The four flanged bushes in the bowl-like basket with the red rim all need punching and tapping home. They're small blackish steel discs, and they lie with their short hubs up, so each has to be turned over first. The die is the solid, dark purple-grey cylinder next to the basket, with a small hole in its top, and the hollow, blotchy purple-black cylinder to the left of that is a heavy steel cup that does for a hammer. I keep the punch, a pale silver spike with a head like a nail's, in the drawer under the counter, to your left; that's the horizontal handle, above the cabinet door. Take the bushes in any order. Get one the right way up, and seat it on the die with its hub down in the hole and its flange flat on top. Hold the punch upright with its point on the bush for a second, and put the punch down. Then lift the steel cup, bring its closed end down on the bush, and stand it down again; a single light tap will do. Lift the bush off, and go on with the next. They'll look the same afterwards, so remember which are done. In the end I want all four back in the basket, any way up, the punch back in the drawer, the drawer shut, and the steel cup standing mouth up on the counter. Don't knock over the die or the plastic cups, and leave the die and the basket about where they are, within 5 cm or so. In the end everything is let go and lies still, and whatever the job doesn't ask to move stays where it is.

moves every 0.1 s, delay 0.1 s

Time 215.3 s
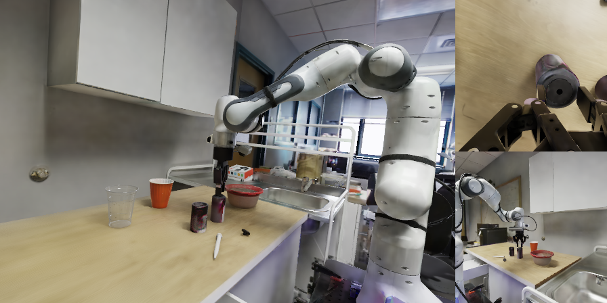C503 R497551455500600500478500402041e598446404

hold
R499503500
R498506501
R498508501
R498511501
R498511502
R498511502
R497509502
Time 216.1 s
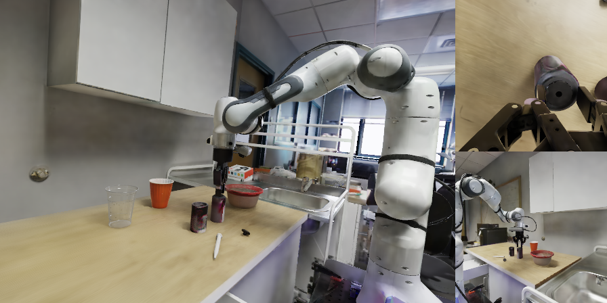C503 R497553454501600499478499402041e598447405

R497507502
R497506503
R497505503
R497505503
R497505503
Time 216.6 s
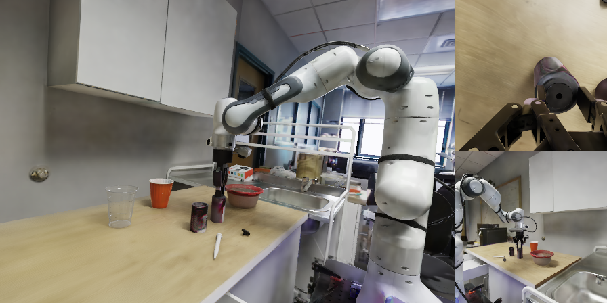C503 R497553454501600499478499402041e597447405

R497505502501500501460
R499504502501500500460
R500504501501500500462
R501505499501500499470
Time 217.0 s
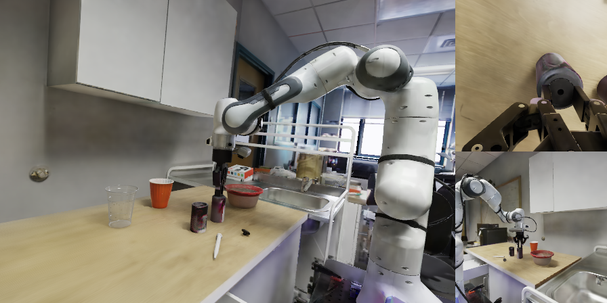C503 R496553455500600499478499403030e597447405

R501496499501500499470
R501487499501500499470
R503476503501497500490
R505465507501495499490
R516461529500478499490
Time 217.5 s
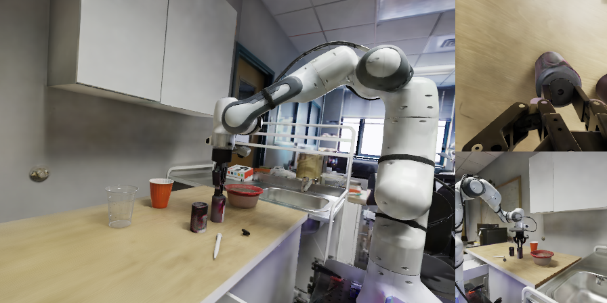C503 R496552455500600500479500402030e598447405

R525462549500463500490
R535473566500451499490
R530483552500462499490
R529490552499459499490
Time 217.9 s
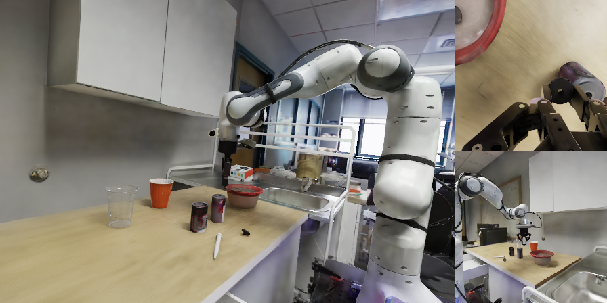C503 R502545469499600501514501401030e600446406

R518493532499469499490
R520497542499462499490
R514498533499471499490
R519501547499463499490
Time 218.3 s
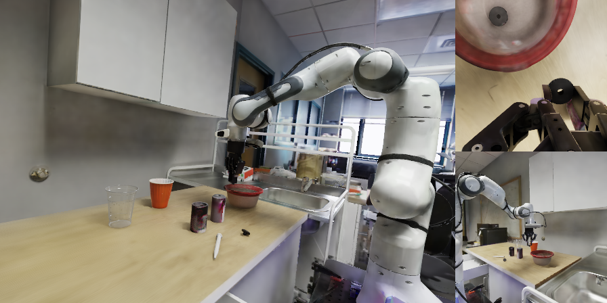C503 R510545481500600501548501412030e601447409

R513500537499472500490
R518505549499463500490
R512503538500472500490
R516508550500463500490
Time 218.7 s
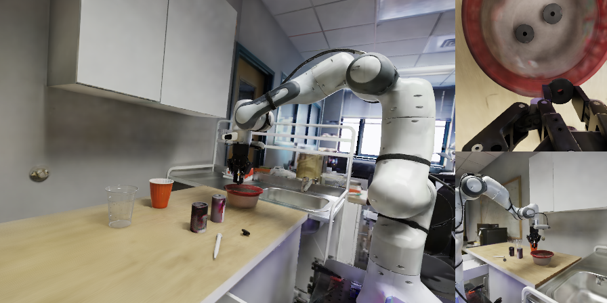C503 R516547493501600500574499433030e600448413

R510505539500472501490
R515514548500466501490
R519524556500460501490
R515536546500467500490
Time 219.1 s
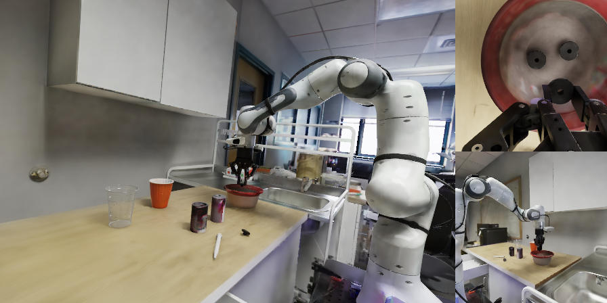C503 R522552505500600499592499462030e598450419

R509546534501478500490
R500544519501488500490
R496538510501493500490
R497527505501496500490
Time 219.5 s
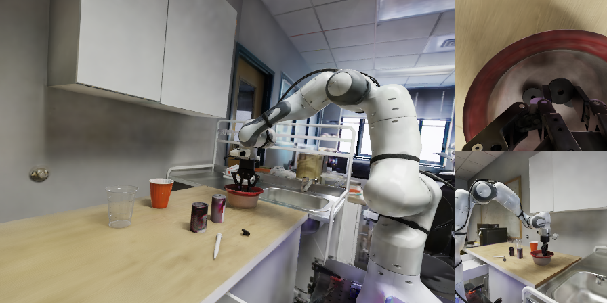C503 R525566514500600499599500483030e595454428

R499518503
R500512502
R501509502
R501504502
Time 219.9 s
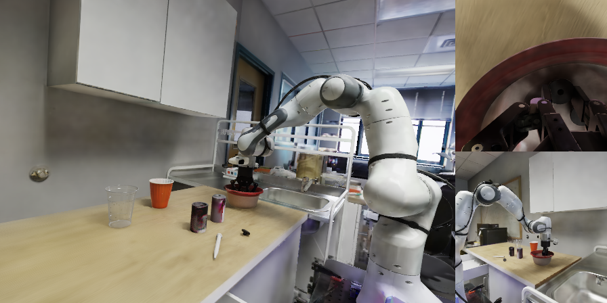C503 R525574514499600498599500485030e593457431

R502504502
R502504501
R502503501
R502503501
R502503501
R502503501
